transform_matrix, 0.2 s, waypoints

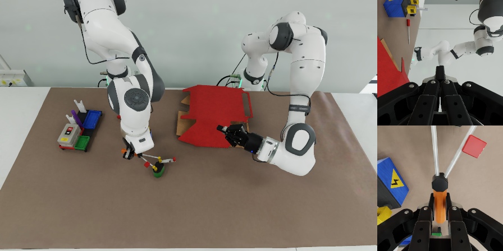R 603 -238 99, -6 -20 -98, 97 -25 -1, 18. L 546 113 189, -51 -86 0, 0 0 100, 1. Camera 1059 -56 891, -60 5 -80, 3 100 4
right matrix: 0.241 0.969 -0.062 0.603 0.948 -0.249 -0.197 -0.238 -0.207 -0.011 -0.978 0.099; gripper: 0.018
left matrix: 0.858 -0.002 -0.514 0.546 -0.514 -0.004 -0.858 0.113 0.000 1.000 -0.004 0.189; gripper: 0.001

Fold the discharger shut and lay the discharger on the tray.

right matrix: 0.236 0.970 -0.061 0.604 0.945 -0.244 -0.218 -0.235 -0.226 -0.006 -0.974 0.091; gripper: 0.000
left matrix: 0.858 -0.002 -0.513 0.546 -0.513 -0.004 -0.858 0.112 0.000 1.000 -0.004 0.189
